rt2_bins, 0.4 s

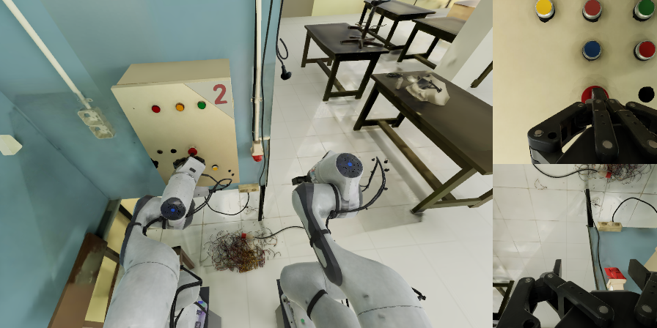R 353 -308 1213, 49 -1 -87, -3 100 -2, 88. L 483 171 1290, 94 1 -33, -1 100 0, 1. Camera -123 -33 1890, 67 -3 -75, -8 -100 -3

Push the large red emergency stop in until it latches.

0 128 128 128 128 128 128 0 132 128 128 128 128 128 254
